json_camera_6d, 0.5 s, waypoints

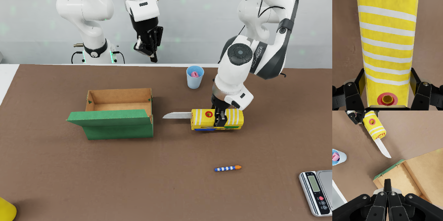R -40 -165 821, 16 68 71, -50 68 -54, 0. L 188 26 1000, -4 54 84, 4 84 -53, 69. Camera 896, 0 -59 -81
{"right": {"position": [-0.040, -0.165, 0.821], "rotation": [0.850, 0.274, -0.449, -0.502, 0.676, -0.539], "gripper": 0.000}, "left": {"position": [0.188, 0.026, 1.000], "rotation": [0.998, -0.010, 0.057, 0.039, 0.845, -0.534], "gripper": 0.069}}

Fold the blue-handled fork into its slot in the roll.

{"right": {"position": [-0.042, -0.169, 0.821], "rotation": [0.851, 0.272, -0.449, -0.501, 0.675, -0.541], "gripper": 0.000}, "left": {"position": [0.200, 0.048, 1.023], "rotation": [1.000, 0.006, -0.002, -0.007, 0.825, -0.565], "gripper": 0.029}}
